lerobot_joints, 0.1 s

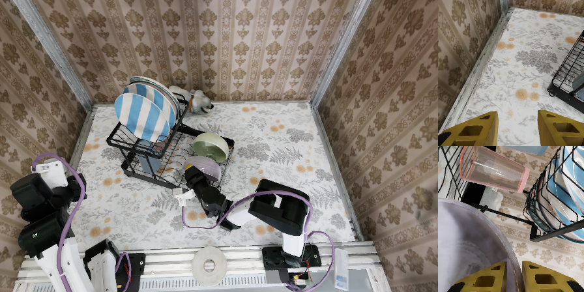R joints 63 106 36 70 37 -110, 290 43 155, 90 44 -1, -13 30 95, 10. L joints 32 34 54 -54 12 8, 197 385 270, 80 25 -55, 30 -95 0, 30. Camera -136 -34 924, 56 -3 -83, -4 -100 1
{"right_j1.pos": 63.5, "right_j2.pos": 105.9, "right_j3.pos": 36.1, "right_j4.pos": 69.7, "right_j5.pos": 37.3, "right_j6.pos": -109.8, "right_grip.pos": 10, "left_j1.pos": 32.1, "left_j2.pos": 33.5, "left_j3.pos": 54.2, "left_j4.pos": -54.0, "left_j5.pos": 12.0, "left_j6.pos": 7.9, "left_grip.pos": 31}

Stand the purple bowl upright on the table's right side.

{"right_j1.pos": 62.2, "right_j2.pos": 105.1, "right_j3.pos": 36.0, "right_j4.pos": 73.7, "right_j5.pos": 36.1, "right_j6.pos": -115.0, "right_grip.pos": 0, "left_j1.pos": 32.1, "left_j2.pos": 33.5, "left_j3.pos": 54.2, "left_j4.pos": -54.0, "left_j5.pos": 12.0, "left_j6.pos": 7.9, "left_grip.pos": 31}
